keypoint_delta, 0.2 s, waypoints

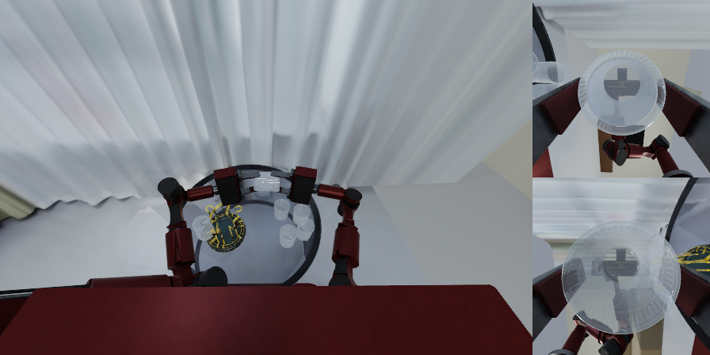R 28 524 458, -97 0 25, 0 100 0, 78. L -39 523 456, 96 1 26, 1 -100 1, 71. Base. Head 0 48. Camera 858, 0 74 67, 100 1 0

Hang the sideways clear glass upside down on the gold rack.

R500498501499489498501517498 L500501501500517498500484498 B500500500 E500499
